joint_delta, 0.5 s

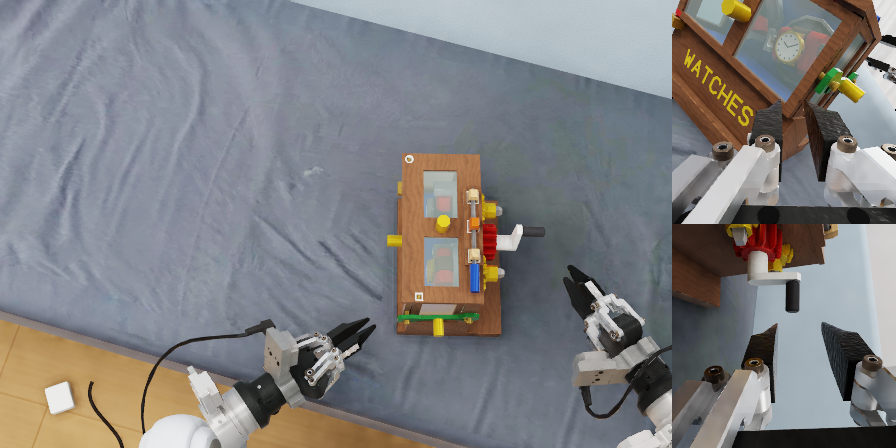R joints -7 37 -88 81 -18 4 44, 495 -137 188, 68 69 -23, 25 7 97, 29. L joints 75 -71 -11 -64 -48 -27 48, 380 101 113, 77 -64 -1, -55 -67 50, 15. Camera 85 59 1417, 31 9 -95, 27 -96 0

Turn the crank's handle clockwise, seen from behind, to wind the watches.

done
